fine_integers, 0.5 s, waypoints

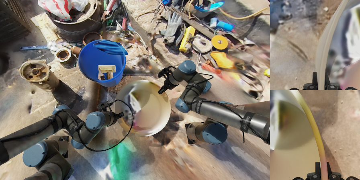R 299 -239 89, -14 28 -95, 57 -77 -30, 10. L 155 63 91, 13 -29 -95, 23 -92 31, 11. Camera 73 13 995, 27 -8 -96, -10 -99 6
29863,-23888,8918,-26928,-8761,658,955,15468,6268,9060,28105,3570,1341,1093

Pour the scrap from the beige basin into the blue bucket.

29887,-23855,8718,-26943,-8779,586,3494,15567,6176,8886,28026,3568,1318,3541
